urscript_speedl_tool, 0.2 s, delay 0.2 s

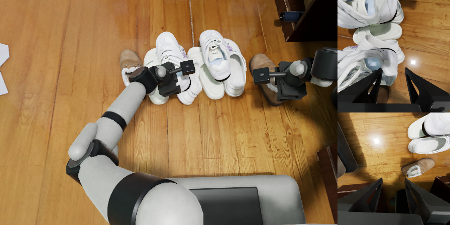R 346 705 368, -1 100 6, 5 -6 100, 53. L 34 829 457, 47 87 19, 23 9 -97, 55. Camera 977, 1 92 39, 100 -1 0

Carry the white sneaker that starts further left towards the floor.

speedl(in_tool([0.000, 0.000, 0.000, 0.00, 0.00, 0.00]), a=5) # right
rq_move(102) # right
speedl(in_tool([0.002, 0.002, 0.011, 0.00, 0.00, 0.00]), a=5) # left
rq_move(96) # left
